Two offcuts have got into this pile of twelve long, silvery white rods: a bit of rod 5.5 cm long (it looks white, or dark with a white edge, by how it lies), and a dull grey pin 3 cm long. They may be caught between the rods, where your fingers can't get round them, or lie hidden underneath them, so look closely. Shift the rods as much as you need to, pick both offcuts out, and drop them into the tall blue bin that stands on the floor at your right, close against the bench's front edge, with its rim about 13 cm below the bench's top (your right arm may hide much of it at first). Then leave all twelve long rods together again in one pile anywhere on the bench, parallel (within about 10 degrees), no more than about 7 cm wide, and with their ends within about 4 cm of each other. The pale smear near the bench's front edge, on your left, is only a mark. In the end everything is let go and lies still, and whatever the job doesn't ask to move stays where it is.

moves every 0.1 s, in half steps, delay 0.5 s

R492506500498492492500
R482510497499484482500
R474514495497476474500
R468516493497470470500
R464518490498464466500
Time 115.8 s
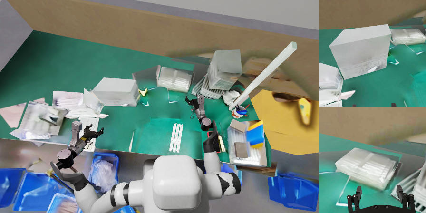C566 R561765387478526594597500522071e584763247 L404738321527557577595499468070e414743210

R459520486496462462500
R455522480496458460500
R453522476496454460500
R457524470496452460500
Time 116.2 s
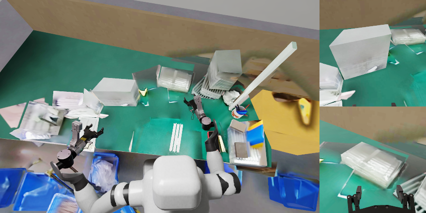C566 R557768386470531590593488535071e591762249 L404738321527557577595499468070e414743210

R457522466496452460500
R460522460496452460500
R462520456496452462500
R466520452496452464500
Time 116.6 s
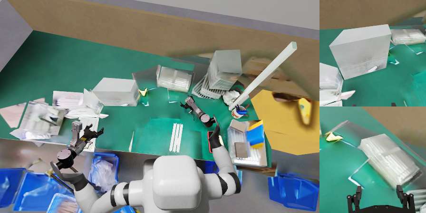C566 R547773382455544578573467560071e603756256 L404738321527557577595499468070e414743210

R466520450496452464500
R470518447496452466500
R470516445495452468500
R475518443495452468500
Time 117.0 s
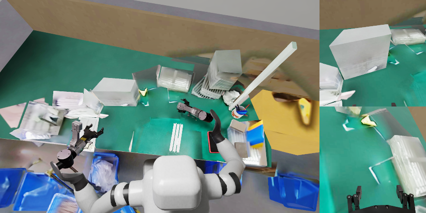C566 R538779373446561558537455581071e612748265 L404738321527557577595499468070e414743210

R477518441495452468500
R477518439497452468500
R477518439499452470500e492460550
R479520439499450470500e492454552
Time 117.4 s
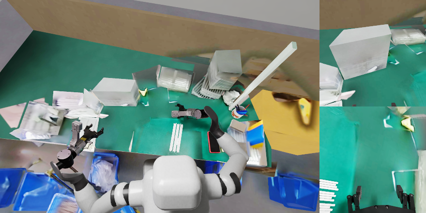C566 R532783363446575539500454589071e615741273 L404738321527557577595499468070e414743210

R489520441502450466500
R490520446501452468500
R488520445501452472500
R492522450503454472500e476458545
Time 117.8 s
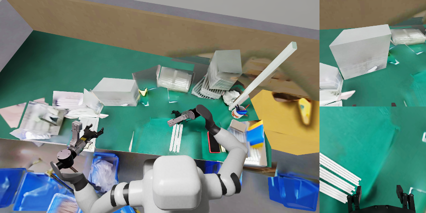C566 R527788348457589516456464582071e613736283 L404738321527557577595499468070e414743210

R496522454503456472500e476444551
R502518462503458476500
R502516466503462478500
R501516470503470482500e475464531
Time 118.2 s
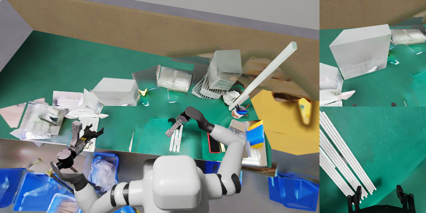C566 R525793337472596504427476564071e610730290 L404738321527557577595499468070e414743210

R501514474503474486500
R503506488502484492500
R500502496500494498500e496488508
Re500488506
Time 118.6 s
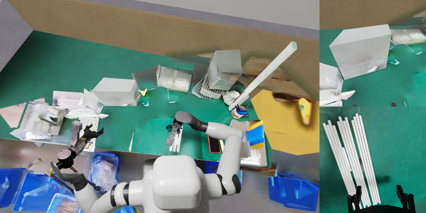C566 R524798327491600499407492535071e604722299 L404738321527557577595499468070e414743210

hold
hold
hold
hold
